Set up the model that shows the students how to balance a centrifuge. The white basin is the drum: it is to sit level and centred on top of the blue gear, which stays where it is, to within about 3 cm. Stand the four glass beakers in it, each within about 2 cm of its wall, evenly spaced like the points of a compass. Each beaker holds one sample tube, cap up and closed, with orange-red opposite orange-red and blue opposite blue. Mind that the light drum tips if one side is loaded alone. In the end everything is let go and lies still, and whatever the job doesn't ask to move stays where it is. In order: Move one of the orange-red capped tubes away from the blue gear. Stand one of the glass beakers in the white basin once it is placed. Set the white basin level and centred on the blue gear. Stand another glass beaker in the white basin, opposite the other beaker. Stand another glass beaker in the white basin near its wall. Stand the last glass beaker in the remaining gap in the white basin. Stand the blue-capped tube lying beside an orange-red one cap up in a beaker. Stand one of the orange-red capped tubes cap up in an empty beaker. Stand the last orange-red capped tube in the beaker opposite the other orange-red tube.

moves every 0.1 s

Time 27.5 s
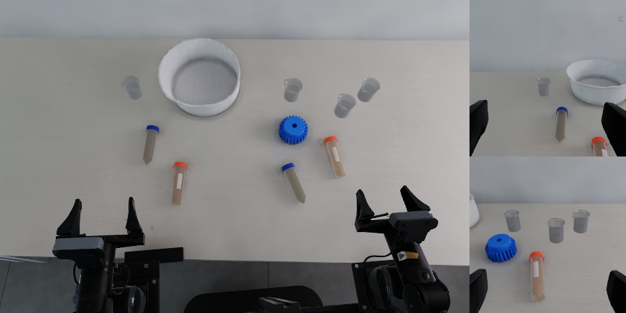C569 R578697302489527596599510508100 L430679292494511599600508505100

R493505502493497500460
R487510505486493500460
R479515508483489499469
R474513511484487499489
R472513513484488498500
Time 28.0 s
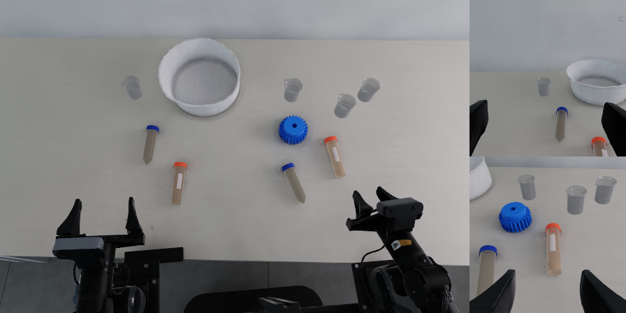C569 R571705304479548585598513517054 L430679292494511599600508505100

R471513514484489498500
R471513515484490497500
R470513515483491496500
R470514515483493495500
R470515515482494494500
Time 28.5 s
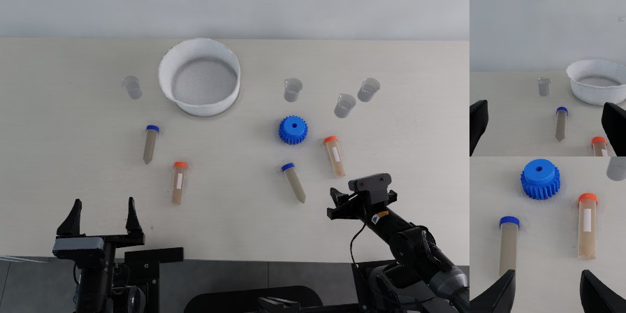C569 R559713309471571565595515527054 L430679292494511599600508505100

R470518514482494493500
R471520513481494491500
R471522512481494489500
R471522511481495489500
R473521510482497488500
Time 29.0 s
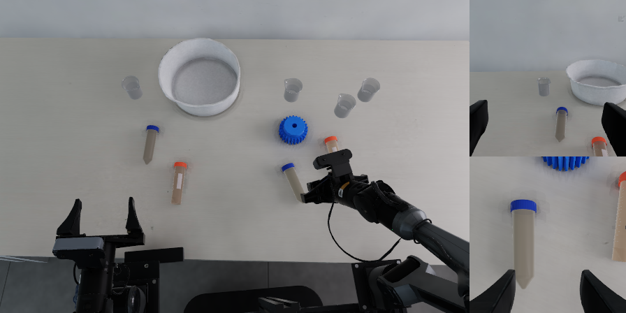C569 R547722315477589539595511530054 L430679292494511599600508505100

R477518509485497489500
R481516507487498490500
R489510504492499493500
R491508503494499494500
R492508504495499494500
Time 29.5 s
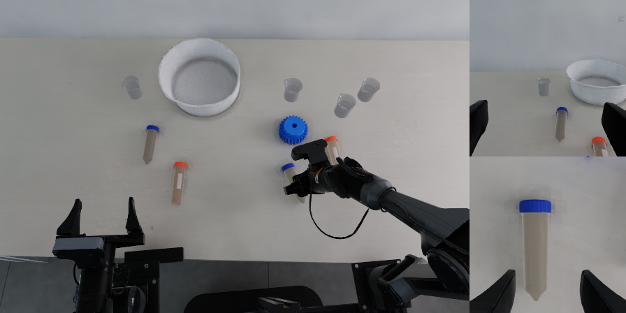C569 R541727317486596525595506530054 L430679292494511599600508505100

R491508504495499494500
R492507504495499495500
R493506503495499495500
R494506503496499495500
R494506502496499496500
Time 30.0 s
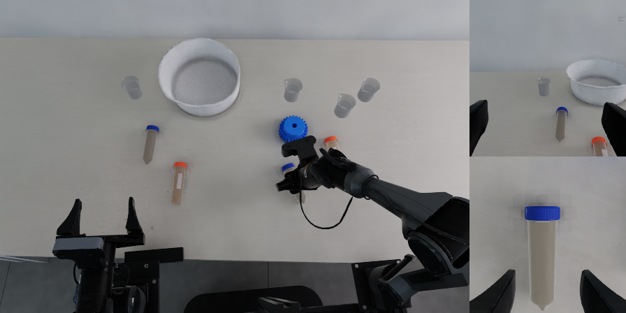C569 R538730319491598519595503531054 L430679292494511599600508505100

R495505502496499496500
R497503502497499497500
R498501501
hold
hold
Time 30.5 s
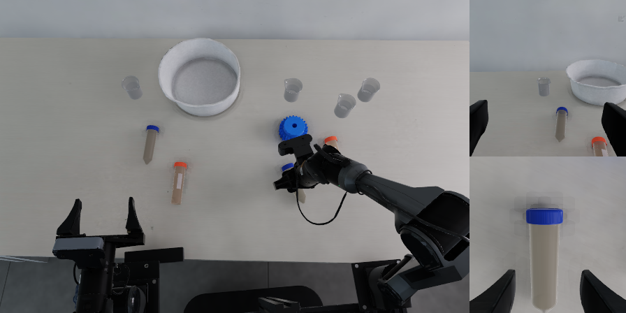C569 R537731319493598516595501531054 L430679292494511599600508505100

hold
hold
hold
hold
hold
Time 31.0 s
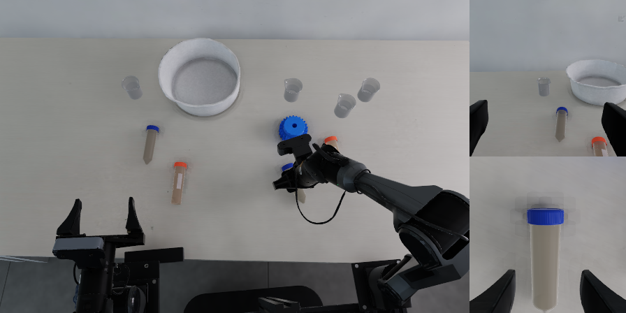C569 R537731319494599516595501531054 L430679292494511599600508505100

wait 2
R498509501
R497516502
R496519503
R497513503
R499511502
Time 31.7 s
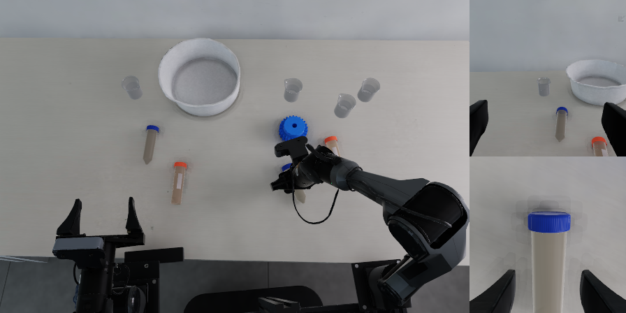C569 R536736320494599515595501531054 L430679292494511599600508505100

R500511502
R500512502
R500511502
R500510502
R501510501
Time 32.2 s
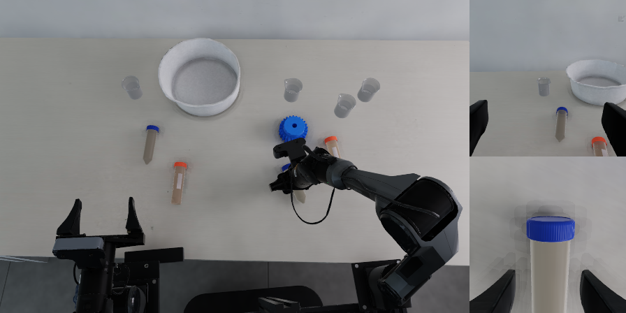C569 R536740320494599515595501532054 L430679292494511599600508505100

R501510501501499500500
R501507501
R501504501
R501502500
R501502500
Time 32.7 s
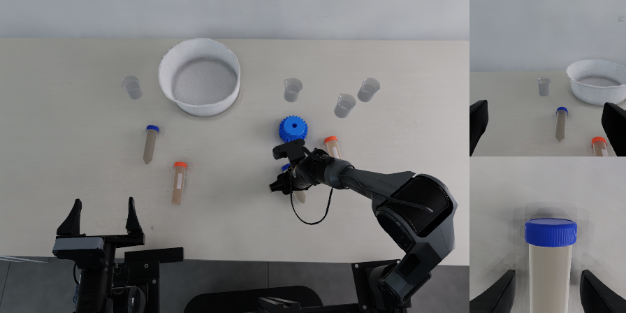C569 R536742321494599515595501532054 L430679292494511599600508505100

R501502500
hold
hold
hold
hold
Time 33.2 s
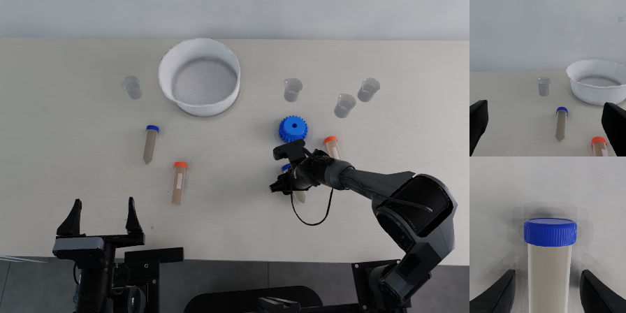C569 R536742321494599516595501533054 L430679292494511599600508505100

R501500500500500500464
R500500500500500500464
R500500500500500500479
R500499500500500500490
R500499500500500500490
R500499500500500500490
R501484494501499501490
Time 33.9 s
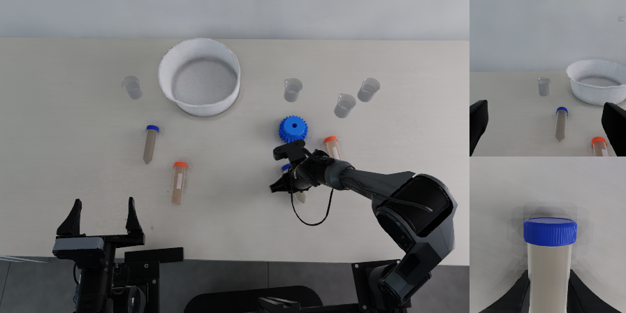C569 R536742320494599516595501533029 L430679292494511599600508505100

R502468488501498501490
R503471474500493500490
R503482463499489499490
R504494456498487499490
R504499455499485499490
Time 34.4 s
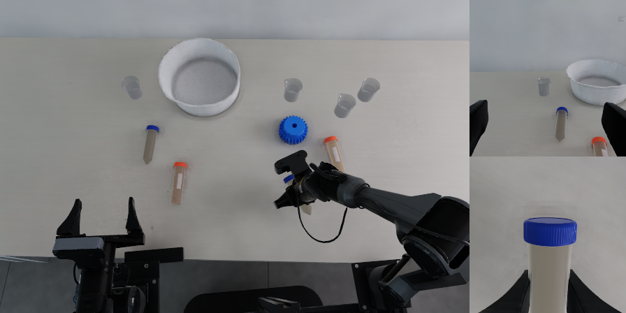C569 R537735308493599515590500544029 L430679292494511599600508505100

R502500459499485500490
R500499465500487501490
R498498475501490502490
R497503484501493502490
R497508490501495502490
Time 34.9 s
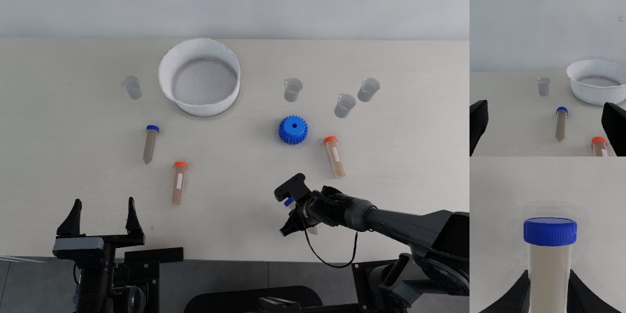C569 R537736296492599513582500557029 L430679292494511599600508505100

R497509493501497502490
R498509495500497501490
R498509496
R499509496
R499509495500498500490
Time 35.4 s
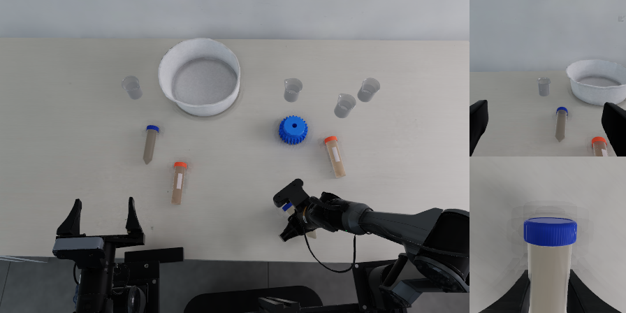C569 R537740294490599513580500560029 L430679292494511599600508505100

R499509495
R500507496500498500490
R499504498
R500502499
hold
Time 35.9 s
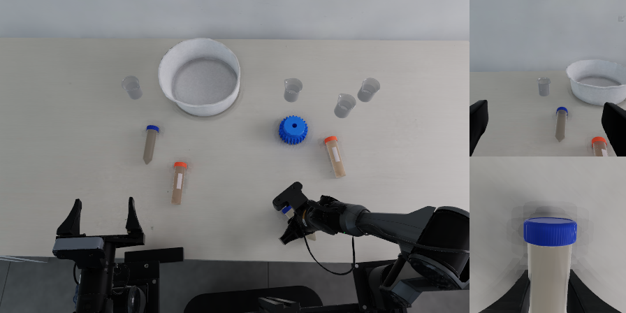C569 R537742293490599513579500561029 L430679292494511599600508505100

hold
R500501500500499500526
R499501500500499500526
R500500500500500500516
R500500499
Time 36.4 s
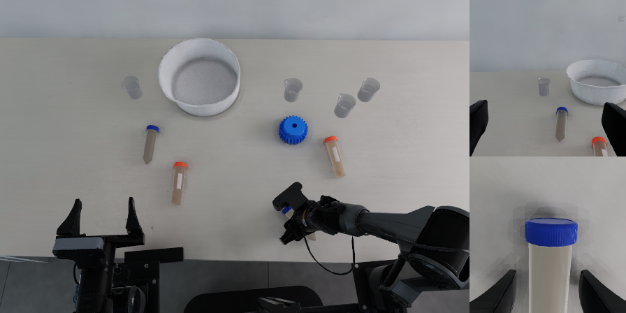C569 R537742293490599513579500562053 L430679292494511599600508505100

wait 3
R502479501
R505458501500502500500
R513447515500508500500
R519447529500513500500
R523464537500516500500
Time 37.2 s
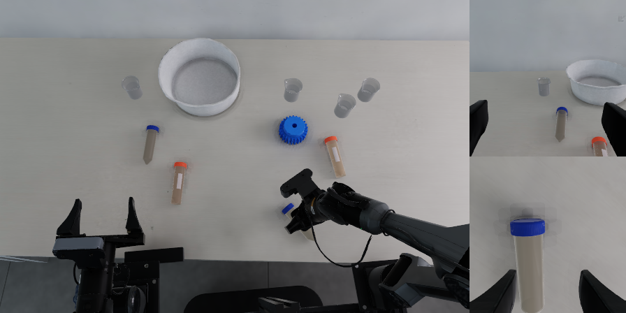C569 R541727299491599514584500554053 L430679292494511599600508505100

R523478538500516500500
R523487537500515500500
R515492526500510501500
R515498526499509500500
R518501530499510500500
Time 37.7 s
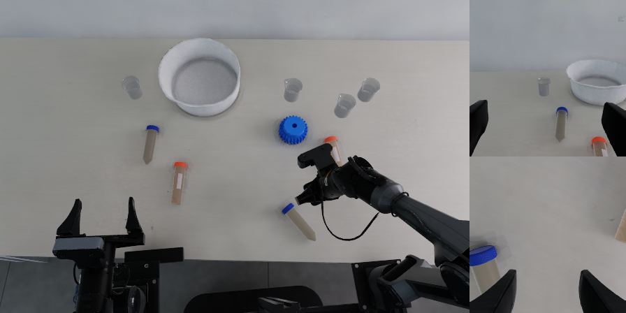C569 R549724311494599516592500538053 L430679292494511599600508505100

R521502537499512500500
R515501528500509501500
R514503528501508501500
R516504533501508501500
R517505538501509501500
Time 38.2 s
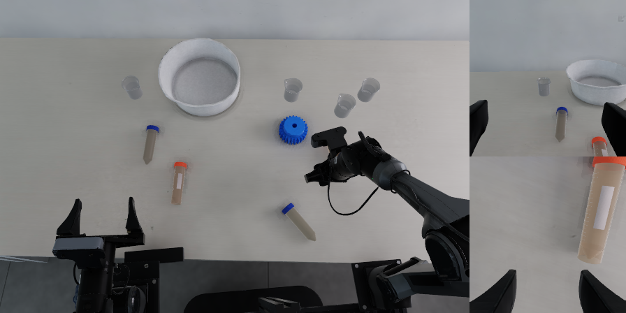C569 R557726323496599515597500526053 L430679292494511599600508505100

R513503531502507502500
R511503526502506502500
R510504523502504501500
R509504523501504501500
R508503521501503501500
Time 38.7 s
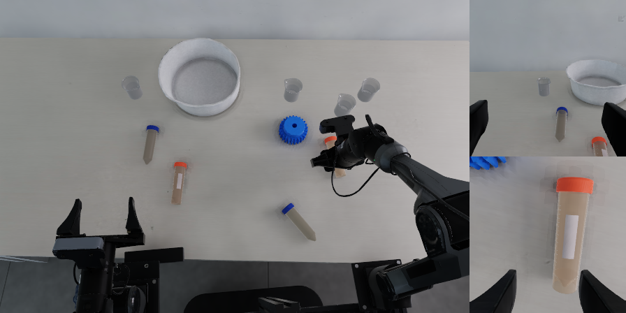C569 R562729331497599515598500519053 L430679292494511599600508505100

R506501518502503501500
R505500515502502501500
R504500513502502501500
R505500513
R504500513501502501500
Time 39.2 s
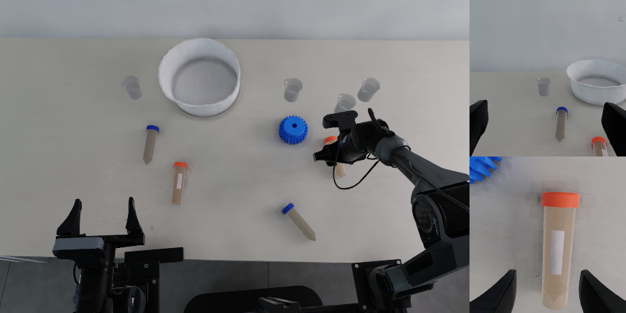C569 R565731335497599516599500517053 L430679292494511599600508505100

R504500513501503501500
R503498511
R502498508
R501497506
R501497505
R501497505
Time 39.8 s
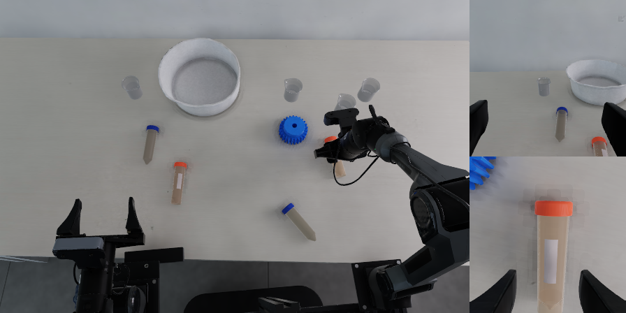C569 R565732337497599516599500515053 L430679292494511599600508505100

R501497505
R501497504
R500499502
hold
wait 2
R500508502
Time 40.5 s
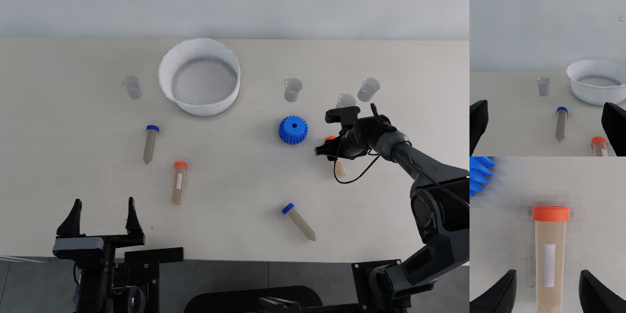C569 R566731338497599517599501514053 L430679292494511599600508505100

R500515504501499500500
R500519505
R500514503
R500513501
R500512499
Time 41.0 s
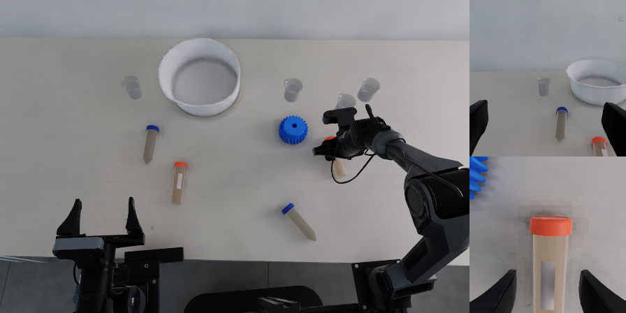C569 R565736340496598518599501515053 L430679292494511599600508505100

R501512499
R501512499
R500511499
R500511498
R501510498
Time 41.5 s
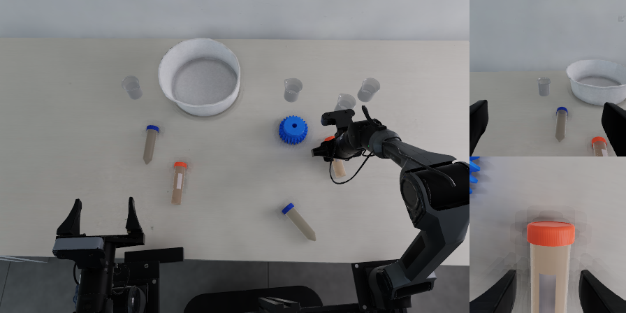C569 R565740341496598518599501515053 L430679292494511599600508505100

R501507497
R500505497
R501503497
R501503497
R501503497
R501502497
R501502497
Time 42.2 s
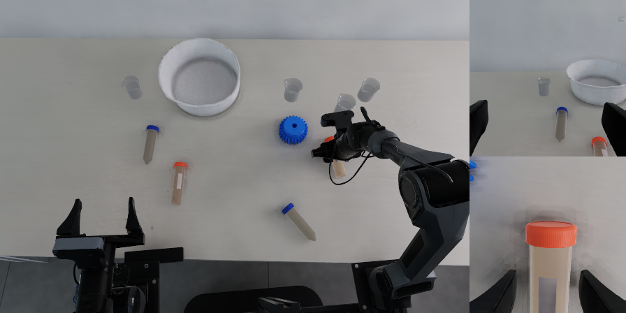C569 R565742341496598518599501515053 L430679292494511599600508505100

R500501498
hold
hold
hold
R500500500500500500465
R500500500500500500465
